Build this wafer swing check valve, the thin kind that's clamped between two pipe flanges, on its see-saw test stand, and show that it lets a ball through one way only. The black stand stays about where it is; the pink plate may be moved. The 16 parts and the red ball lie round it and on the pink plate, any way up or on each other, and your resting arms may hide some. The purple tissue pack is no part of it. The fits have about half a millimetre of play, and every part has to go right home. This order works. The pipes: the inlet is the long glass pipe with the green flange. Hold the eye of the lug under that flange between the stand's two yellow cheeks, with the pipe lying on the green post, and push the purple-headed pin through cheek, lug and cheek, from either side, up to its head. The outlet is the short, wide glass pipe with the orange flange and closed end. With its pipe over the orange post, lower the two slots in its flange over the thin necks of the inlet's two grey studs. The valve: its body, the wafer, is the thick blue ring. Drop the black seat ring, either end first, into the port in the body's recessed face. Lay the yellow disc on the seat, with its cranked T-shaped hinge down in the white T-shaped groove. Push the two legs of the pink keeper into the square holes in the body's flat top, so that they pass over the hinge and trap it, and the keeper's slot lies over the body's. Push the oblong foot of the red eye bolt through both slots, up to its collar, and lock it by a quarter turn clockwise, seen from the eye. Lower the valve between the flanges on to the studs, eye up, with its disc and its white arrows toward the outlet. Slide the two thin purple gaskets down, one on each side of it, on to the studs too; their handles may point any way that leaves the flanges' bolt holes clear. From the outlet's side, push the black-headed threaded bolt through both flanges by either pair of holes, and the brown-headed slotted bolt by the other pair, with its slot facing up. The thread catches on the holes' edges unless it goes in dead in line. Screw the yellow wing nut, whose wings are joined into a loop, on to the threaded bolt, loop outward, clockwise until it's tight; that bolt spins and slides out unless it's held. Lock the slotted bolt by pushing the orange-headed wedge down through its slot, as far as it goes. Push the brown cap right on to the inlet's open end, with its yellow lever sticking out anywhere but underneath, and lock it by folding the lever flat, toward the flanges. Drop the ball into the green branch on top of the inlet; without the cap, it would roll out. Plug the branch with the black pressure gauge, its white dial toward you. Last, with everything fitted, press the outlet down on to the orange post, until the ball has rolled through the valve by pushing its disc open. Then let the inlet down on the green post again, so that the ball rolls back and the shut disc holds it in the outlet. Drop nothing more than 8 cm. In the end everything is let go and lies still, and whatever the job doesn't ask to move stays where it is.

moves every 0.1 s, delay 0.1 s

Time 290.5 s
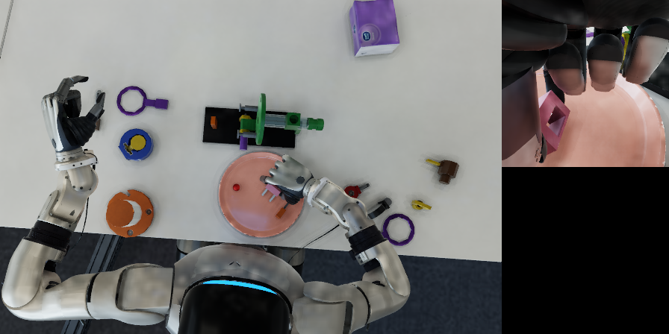C583 R511718265483597484577503437033e560678219 L434658301571498570442442558028e414655221

R498502498
R498502498
R498502497
R499502498
R499501498
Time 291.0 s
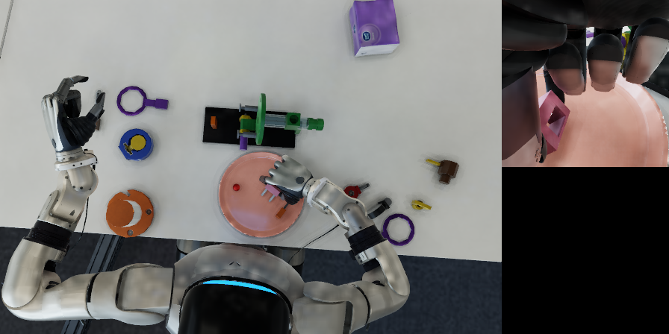C583 R511718265482597484577504437033e560678219 L434658301571498570442442558028e414655221

R500501498
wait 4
R500501499500500500518
R500501499500500500518
R500501499500500500516
R500498503501500501505
R500498503
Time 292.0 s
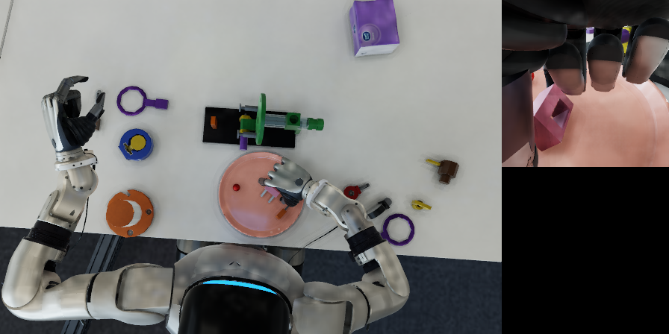C583 R511719263483597482578502437044e560678219 L434658301571498570442442558028e414655221

R500498503
R500498502
R500498502
R500499502
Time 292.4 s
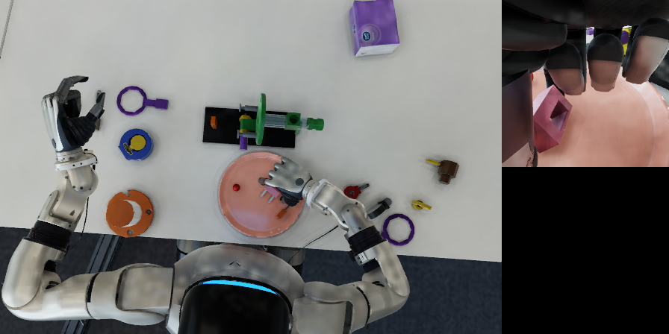C583 R511719264483597483578503437044e560678219 L434658301571498570442442558028e414655221

hold
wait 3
R502488502
R503475504501501501500
R500462505503506507500
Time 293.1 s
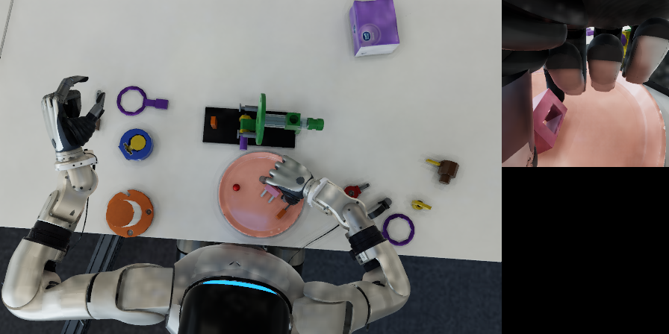C583 R512717265484597484578503437044e560677219 L434658301571498570442442558028e414655221

R497457506505511512500
R498457508506514515500
R500457511507515516500
R503458513507516517500
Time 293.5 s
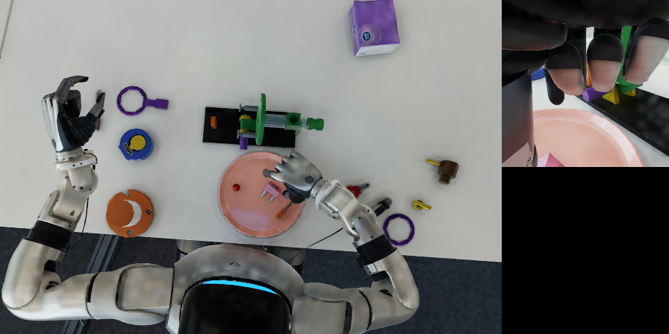C583 R512704267470595492568515428044e563674215 L434658301571498570442442558028e414655221

R505459514507516517500
R509460514507516516500
R512461514507516515500
R515462513507516515500
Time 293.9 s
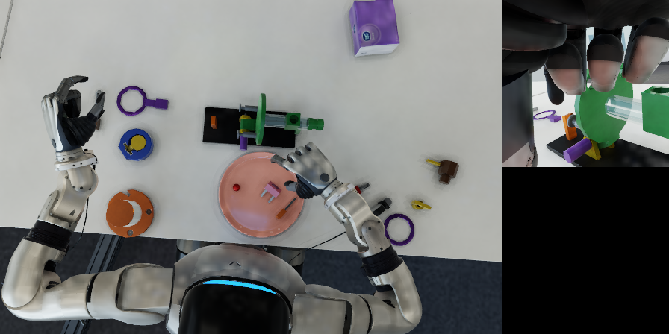C583 R514690272453588507548533419044e563674210 L434658301571498570442442558028e414655221

R517463513507516516500
R520465512507516516500
R522466511507517516500
R525467510507517515500
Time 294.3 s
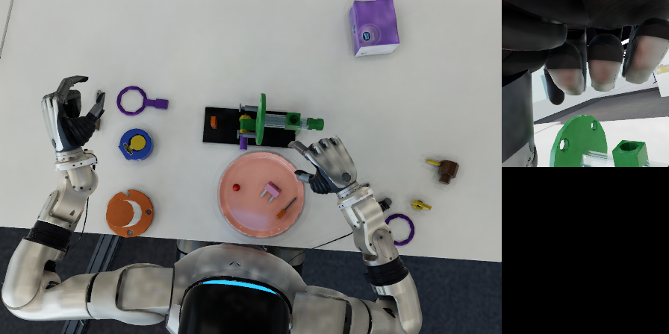C583 R521678277441577525525546415044e563673206 L434658301571498570442442558028e414655221

R527468510507517515500
R530470509507516515500
R532472508507516515500
R534475506507517515500
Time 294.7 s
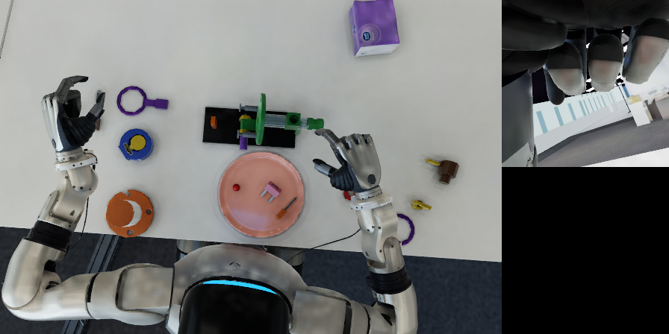C583 R531668280436563543499556417044e561675203 L434658301571498570442442558028e414655221

R537477506506517515500
R539480504506517515500
R540482504506517514500
R542485502505518514500
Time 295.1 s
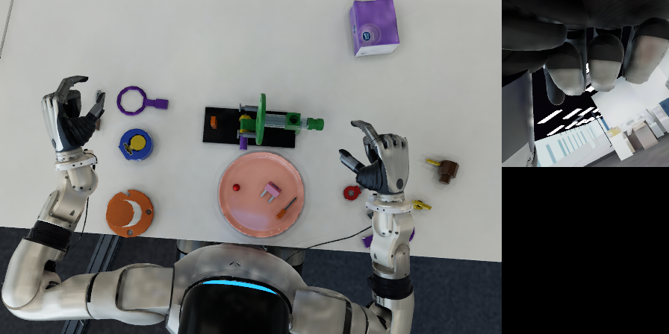C583 R545659282437545563470560426044e559677202 L434658301571498570442442558028e414655221

R542487501505518514500
R529492500503512510500
R526495500503510509500
R526496499503510508500
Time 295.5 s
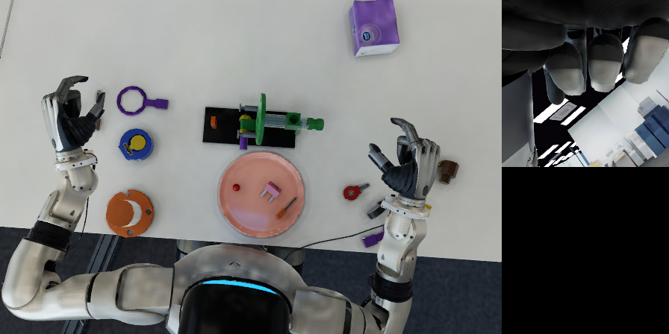C583 R556655282443535574451559435044e557679202 L434658301571498570442442558028e414655221

R528496499504511509500
R518498499502507505500
R515500500502505505500
R513501501501505504500
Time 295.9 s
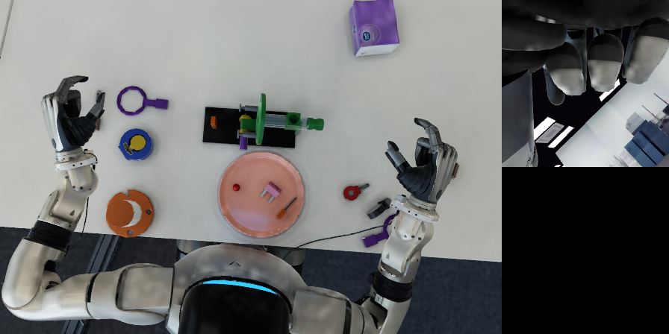C583 R563654282448527581440557443044e556681202 L434658301571498570442442558029e414655221

R514501501502505505500
R511502501501504504500
R511503500501504503500
R509502500501503503500
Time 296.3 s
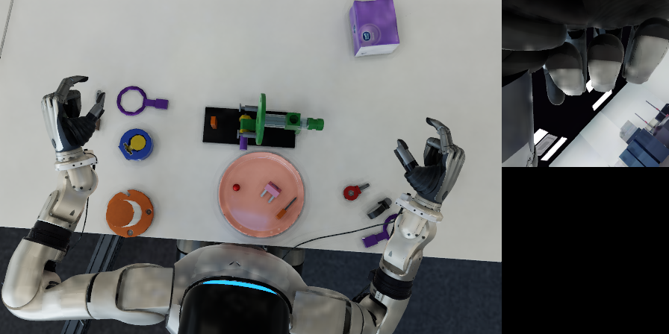C583 R568655282452522585434555449044e556681203 L434658301571498570442442558029e414655221

R509501500501503503500
R508500500501503503500
R506501500
R503501500
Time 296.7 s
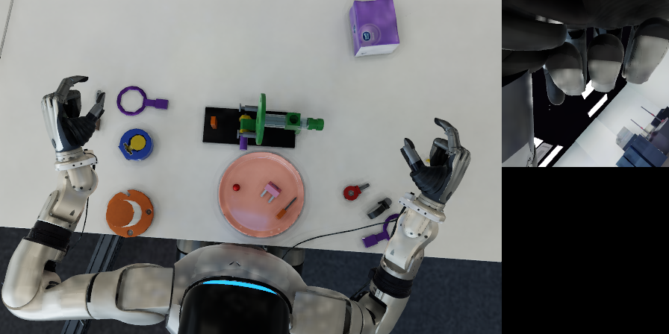C583 R571654283455520587431554452044e555682204 L434658301571498570442442558029e414655221

hold
hold
hold
L508503496502505505500
L517505492505510510500
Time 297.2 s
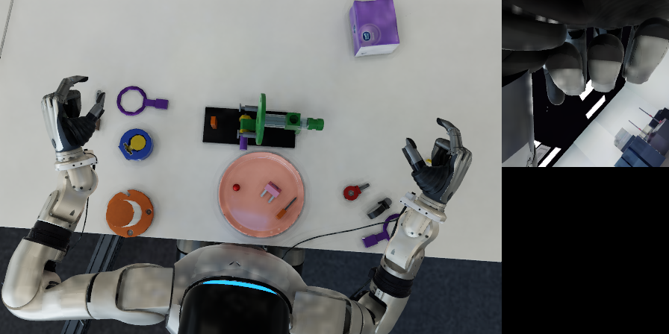C583 R571655283455520587430553452044e555682204 L434658301572498569443442557029e414655221

L523510489506514515500
L524513488506515516500
L525514488507516516500
L525515488507516516500
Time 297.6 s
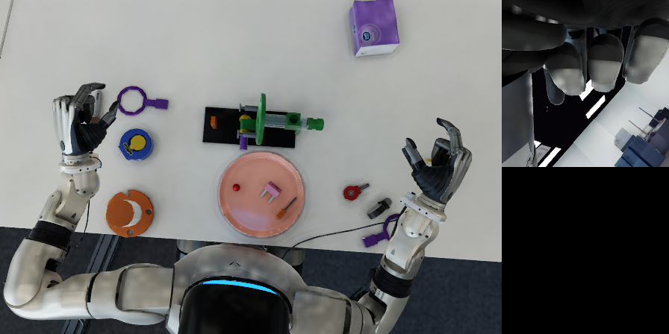C583 R571655283455519587430553452044e555682204 L441660298581505558461430560029e414656221

L525517487506516516500
L525518487505515516500
L525518487506515516500
L525517488506516516500
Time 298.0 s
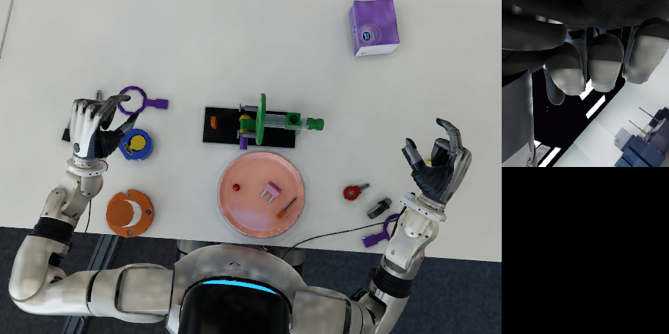C583 R571655282455520587430553452044e555682204 L449664294588517544487419558029e415659223

L524518487506516516505
L524518487506515516505
L524519487506515516505
L524519488506515516500
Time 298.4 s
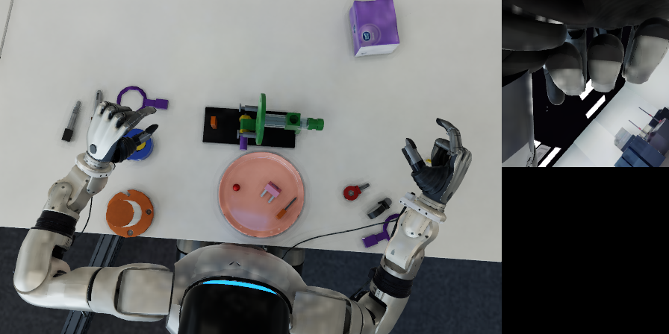C583 R571655282455520587430553452044e555682204 L457669290590531529514414550031e415660225

L524519488506515515500
L524520487506515515500
L524520487506515515505
L524520487506515516505
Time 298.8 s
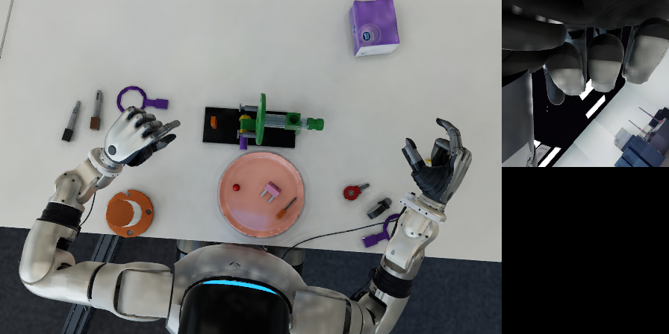C583 R571655282455520587430553452044e555682204 L465674286587546517538415537033e416662229

L525520487505515516506
L526520487505515516505
L526520486505516516505
L525521486506516516500
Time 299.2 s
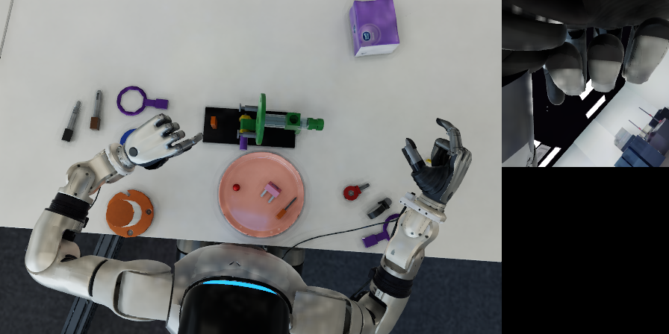C583 R571655282455520587430553452044e555682204 L472680283579561506559422522038e417664233

L525521486506516516500
L526522486506516516500
L526522486506516516500
L526522485505516516500
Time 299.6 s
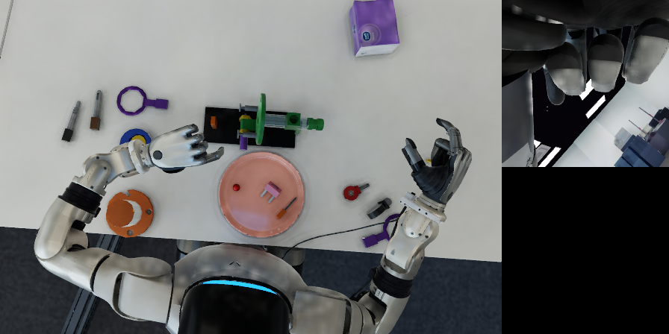C583 R571655282455520587430553452044e555682204 L481686279566575499575434503039e420666238

L525522485505515516505
L526522485506516516505
L526522485506516516500
L526523485506516516500
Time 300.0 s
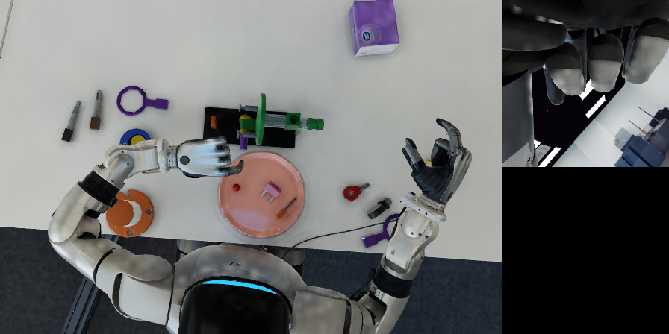C583 R571655282455520587430553452044e555682204 L489692275550587495585450484042e424668244

L525523484506516516500
L525523484506516516500
L524524485506516516500
L524525485506516517500
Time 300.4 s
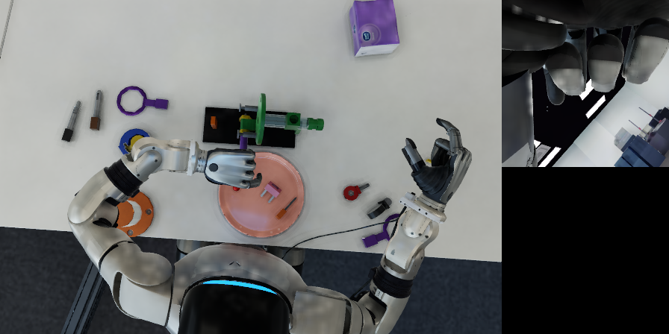C583 R571655282455520587430553452044e555682204 L497699271532595495588468465042e431671251

L522524486506515516500
L520521487506514514500
L515518490505511512500
L512515492504509510500
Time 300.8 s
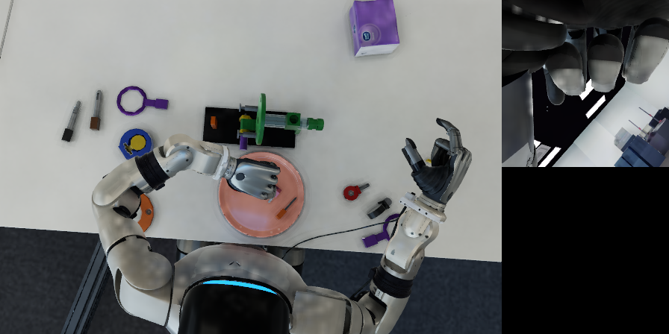C583 R571655282455520587430553452044e555682204 L505706268515599498585486449042e440672258

L510512493503507508500
L510509494502506506500
L509507494502506505500
L508506495502506504500
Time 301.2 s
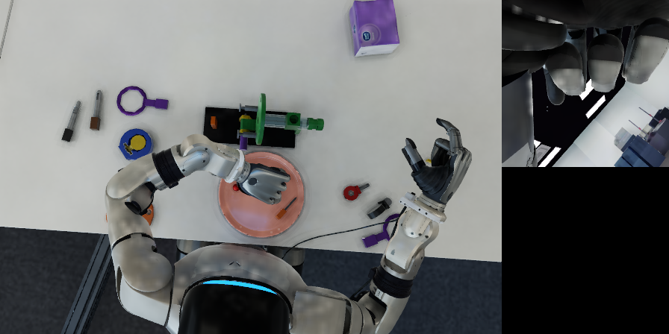C583 R571655282455520587430553452044e555682204 L508711266506600501582496442042e446673260

L507506495503506504500
L507506495503505504500
L507504495502505503500
L506502497501503502500
